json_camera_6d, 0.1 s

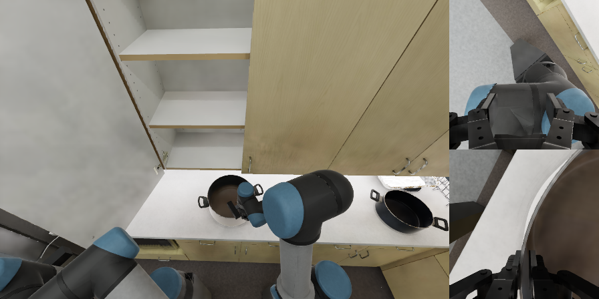R 105 384 1043, 2 69 72, -49 -62 61, 7. L -359 404 516, 13 64 76, 62 -65 44, 50. Camera 1161, -2 -68 -73
{"right": {"position": [0.105, 0.384, 1.043], "rotation": [-0.871, 0.367, -0.325, -0.490, -0.620, 0.613], "gripper": 0.007}, "left": {"position": [-0.359, 0.404, 0.516], "rotation": [-0.770, -0.415, 0.485, 0.624, -0.647, 0.437], "gripper": 0.050}}

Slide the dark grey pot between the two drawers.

{"right": {"position": [0.129, 0.381, 1.040], "rotation": [-0.877, 0.363, -0.314, -0.480, -0.631, 0.609], "gripper": 0.000}, "left": {"position": [-0.359, 0.404, 0.516], "rotation": [-0.770, -0.414, 0.485, 0.624, -0.647, 0.437], "gripper": 0.050}}
